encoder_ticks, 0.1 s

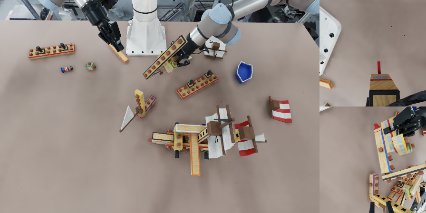R joints 10 -83 128 -55 72 -65, 309 -114 240, 46 50 -73, 41 61 68, 22. L joints -21 -103 -107 -138 -108 -215, 282 120 110, 2 -54 -84, 77 54 -33, 32. Camera 803 7 704, -42 7 -91, 6 100 5
2165,1103,3507,1418,2865,1308,22,1812,876,827,476,822,-395,32

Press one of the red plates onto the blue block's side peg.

2197,988,3580,1360,3008,1597,23,1851,774,767,885,889,-451,0
